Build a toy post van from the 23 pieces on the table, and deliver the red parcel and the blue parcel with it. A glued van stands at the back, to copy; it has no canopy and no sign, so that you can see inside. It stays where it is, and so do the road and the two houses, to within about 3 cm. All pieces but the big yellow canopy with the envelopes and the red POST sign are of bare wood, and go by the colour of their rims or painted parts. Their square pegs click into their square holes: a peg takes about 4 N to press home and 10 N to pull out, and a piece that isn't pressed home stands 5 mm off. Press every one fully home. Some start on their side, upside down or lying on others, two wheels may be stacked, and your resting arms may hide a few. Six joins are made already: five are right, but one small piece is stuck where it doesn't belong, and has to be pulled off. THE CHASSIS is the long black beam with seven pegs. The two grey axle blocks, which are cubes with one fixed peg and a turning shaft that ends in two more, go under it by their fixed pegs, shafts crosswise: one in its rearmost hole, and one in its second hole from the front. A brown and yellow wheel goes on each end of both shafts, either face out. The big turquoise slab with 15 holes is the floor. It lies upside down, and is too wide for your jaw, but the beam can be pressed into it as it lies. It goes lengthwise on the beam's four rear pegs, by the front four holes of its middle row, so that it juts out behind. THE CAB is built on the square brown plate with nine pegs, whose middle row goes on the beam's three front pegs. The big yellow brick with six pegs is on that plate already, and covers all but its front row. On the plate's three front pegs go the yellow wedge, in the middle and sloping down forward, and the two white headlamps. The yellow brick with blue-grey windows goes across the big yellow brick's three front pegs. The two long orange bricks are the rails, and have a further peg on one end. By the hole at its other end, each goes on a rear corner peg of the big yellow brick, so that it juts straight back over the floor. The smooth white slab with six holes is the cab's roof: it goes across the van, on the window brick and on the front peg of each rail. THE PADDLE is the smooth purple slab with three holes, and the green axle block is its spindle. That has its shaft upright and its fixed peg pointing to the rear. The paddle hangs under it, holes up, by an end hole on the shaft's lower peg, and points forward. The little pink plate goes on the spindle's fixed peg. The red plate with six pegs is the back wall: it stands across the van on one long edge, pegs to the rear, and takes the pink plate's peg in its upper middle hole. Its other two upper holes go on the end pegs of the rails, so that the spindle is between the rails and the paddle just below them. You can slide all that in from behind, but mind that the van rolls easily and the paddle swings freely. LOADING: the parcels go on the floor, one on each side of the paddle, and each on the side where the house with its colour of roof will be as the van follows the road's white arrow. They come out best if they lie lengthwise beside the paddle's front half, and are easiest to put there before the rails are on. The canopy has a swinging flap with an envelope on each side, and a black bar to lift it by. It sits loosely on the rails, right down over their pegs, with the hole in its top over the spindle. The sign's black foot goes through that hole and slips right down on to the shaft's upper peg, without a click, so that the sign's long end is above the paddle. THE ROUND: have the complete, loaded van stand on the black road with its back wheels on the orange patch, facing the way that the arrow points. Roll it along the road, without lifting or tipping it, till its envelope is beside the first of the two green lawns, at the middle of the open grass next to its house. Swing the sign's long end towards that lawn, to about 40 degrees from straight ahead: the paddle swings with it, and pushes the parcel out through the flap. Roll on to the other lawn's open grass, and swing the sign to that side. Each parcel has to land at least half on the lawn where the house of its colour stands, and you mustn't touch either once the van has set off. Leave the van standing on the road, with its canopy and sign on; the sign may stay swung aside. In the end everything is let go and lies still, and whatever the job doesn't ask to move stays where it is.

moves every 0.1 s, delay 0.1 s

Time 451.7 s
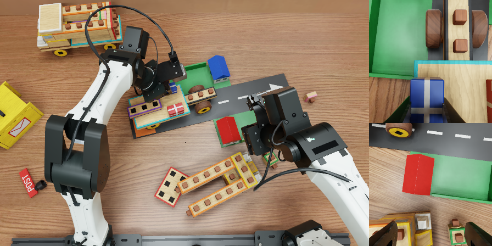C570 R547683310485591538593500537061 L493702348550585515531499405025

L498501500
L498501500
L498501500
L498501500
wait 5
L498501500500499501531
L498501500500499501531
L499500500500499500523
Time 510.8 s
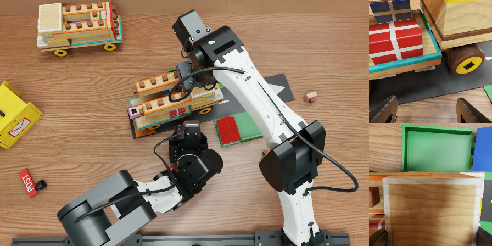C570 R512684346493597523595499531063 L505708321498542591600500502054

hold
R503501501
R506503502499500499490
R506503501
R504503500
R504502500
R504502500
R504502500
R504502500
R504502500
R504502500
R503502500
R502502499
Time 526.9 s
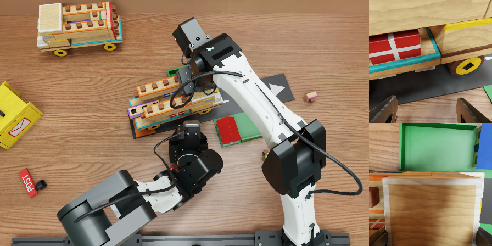C570 R512688346494597523595499531063 L506708321498542591600500502054

R500506499
R500506499
R501506499
R501506499
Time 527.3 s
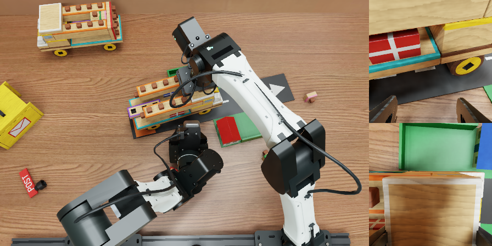C570 R512688346494597523595499531063 L506708321498542591600500502054

R500506499
R500504500
R500502501500500500490
R499493501
R498485502502500502490
R497478503504500503490
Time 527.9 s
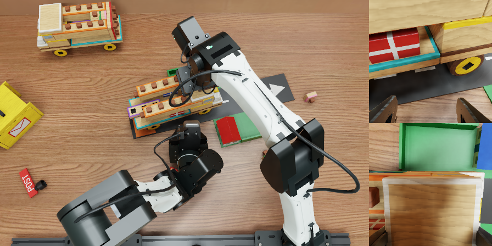C570 R511688346494597522595499531063 L506708321498542591600500502054

R497471503505500504490
R494472501505501504490
R492472499505502504490
R490472497506503504490
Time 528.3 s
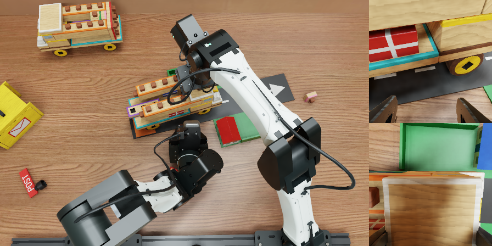C570 R511688346495598521595499530063 L506708321498542591600500502054

R488473496506504504490
R487473495506504504490
R488473495506504504490
R489472496506504504490
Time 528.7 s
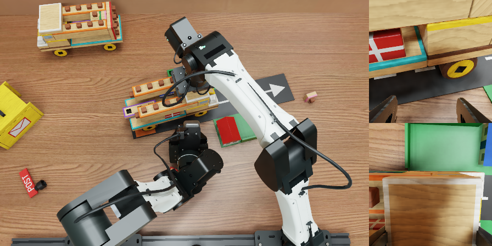C570 R508688344495598521596499528063 L506708321498542591600500502054

R490472496506504504490
R492472497506503505490
R494473499506502505490
R496473500506501504490
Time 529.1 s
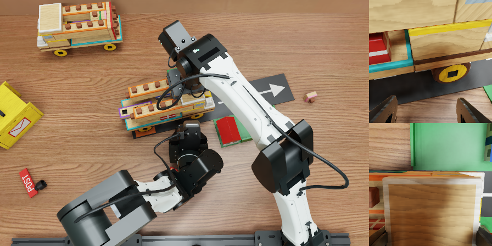C570 R506688343496598521597499525063 L506708321498542591600500502054

R497473500506501504490
R497476500506501504490
R498480500505501504490
R499486498504501503490
R500489498503501502490
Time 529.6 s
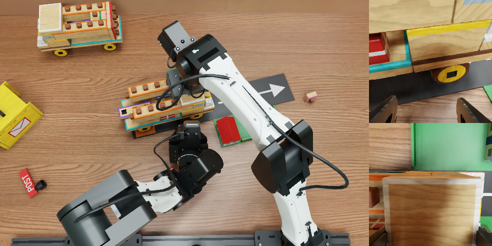C570 R506688343496598521597499525063 L506708321498542591600500502054

R501490498503501502490
R501493498503501502490
R502496498502501501490
R502498498
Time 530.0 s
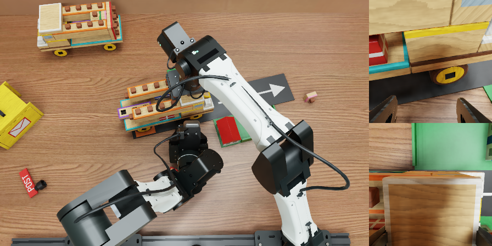C570 R505688342495598522597499525063 L506708321498542591600500502054

R503498499
R503500498
R503502498501500500490
R503502498
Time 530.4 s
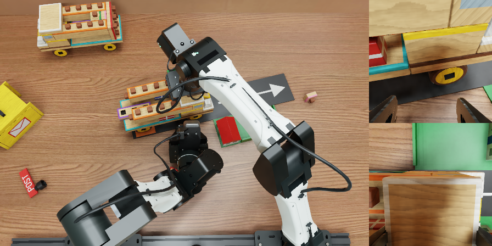C570 R505688342495597522597499525063 L506708321498542591600500502054

R503502499
R503502499
R503502499
R503502499
R503502499
R502502499
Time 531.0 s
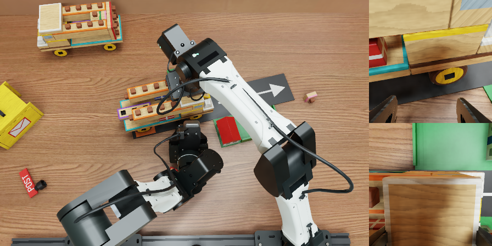C570 R505688342495597523597499525063 L506708321498542591600500502054

R502502499
R502502499
R502502499
R502502499
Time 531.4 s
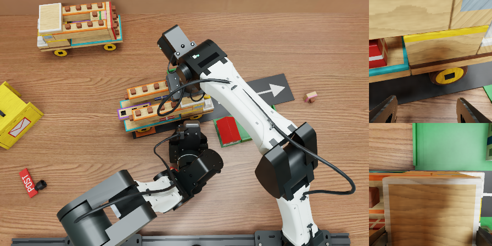C570 R505688342495597524597499525063 L506708321498542591600500502054

R502502500
R501502500
R501502500
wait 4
R501501500499500499532
R501501500499500499532
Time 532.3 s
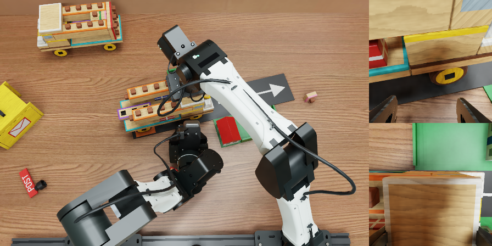C570 R506689342495597523597499525068 L506708321498542591600500502054

R500500501500500500525
R499494503
R498493502
R498493502
R499486500
R499478498
R500471496
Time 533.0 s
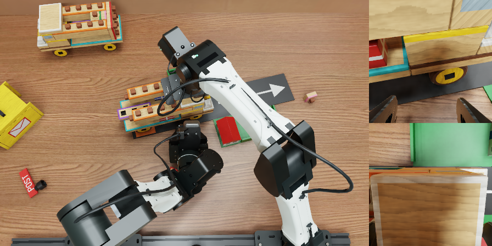C570 R506690340496598520597498525093 L506708321498542591600500502054

R499466497503500502500
R505466498503500504500
R510466499504499506500
R534471500504498510500
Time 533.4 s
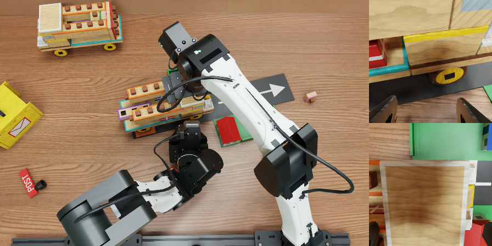C570 R508685339496598519597499525093 L506708321498542591600500502054

R557472498504497514500
R573480499507496517463
R579487499509494518463
R573499494511490517482
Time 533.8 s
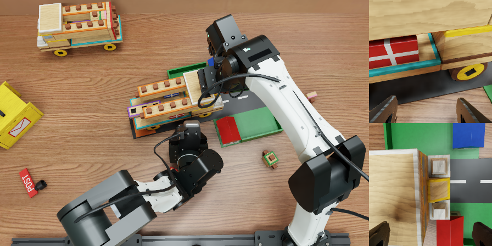C570 R532681341482595525597512521057 L506708321498542591600500502054

R567507493512488516500
R564511493516487514500
R563512494519486513500
R561514494522486510500
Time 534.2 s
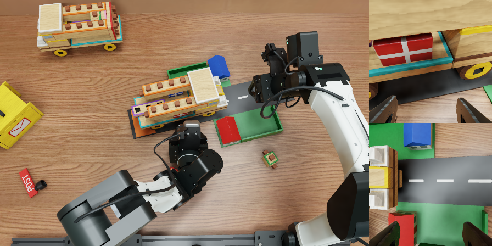C570 R560688341468587537594523526057 L506708321498542591600500502054

R559516495525487508500
R557519496527487505500
R557521496528488502500
R555526498529489499500
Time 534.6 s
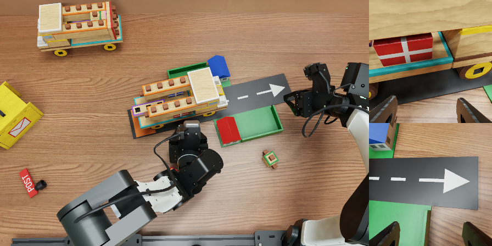C570 R585697341463573558592518535057 L506708321498542591600500502054

R553535497527490497500
R541540498522491497500
R531539501519491497500
R510528505513492499500
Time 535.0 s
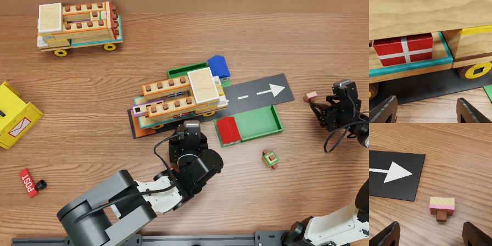C570 R605710342466557574591502540057 L506708321498542591600500502054

R497518506508494500500
R491505505505495501500
R492500502503496502500
R492499501501497502500
